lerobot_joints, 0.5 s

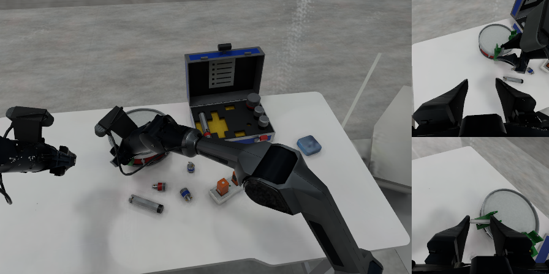R joints 52 133 -112 -6 31 0, 391 178 118, 44 52 -73, 80 -59 7, 40. L joints 6 67 -47 -19 41 31, 300 294 205, 57 -13 -81, -22 -98 0, 56. Camera -107 13 723, 65 -8 -76, -10 -99 2
{"right_j1.pos": 51.6, "right_j2.pos": 133.1, "right_j3.pos": -111.6, "right_j4.pos": -5.6, "right_j5.pos": 30.6, "right_j6.pos": -0.2, "right_grip.pos": 40, "left_j1.pos": 5.6, "left_j2.pos": 67.4, "left_j3.pos": -46.9, "left_j4.pos": -18.8, "left_j5.pos": 41.0, "left_j6.pos": 30.9, "left_grip.pos": 57}

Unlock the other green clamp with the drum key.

{"right_j1.pos": 44.1, "right_j2.pos": 139.6, "right_j3.pos": -125.7, "right_j4.pos": 24.8, "right_j5.pos": 47.3, "right_j6.pos": -46.2, "right_grip.pos": 0, "left_j1.pos": 5.6, "left_j2.pos": 67.4, "left_j3.pos": -46.9, "left_j4.pos": -18.8, "left_j5.pos": 41.0, "left_j6.pos": 30.9, "left_grip.pos": 57}
